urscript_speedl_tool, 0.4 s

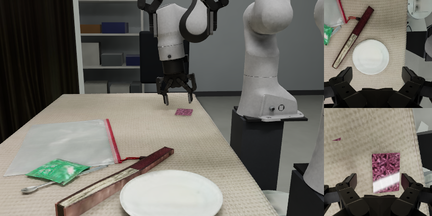R 60 263 1055, 15 99 -1, 97 -15 -21, 76. L 35 10 525, 4 100 0, 100 -4 2, 85. Camera 304, 0 26 96, 100 0 0

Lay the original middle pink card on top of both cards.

speedl(in_tool([0.097, -0.098, -0.006, 0.17, -0.03, 0.00]), a=5) # right
rq_move(28) # right
speedl(in_tool([0.000, 0.000, 0.000, 0.00, 0.00, 0.00]), a=5) # left
rq_move(0) # left
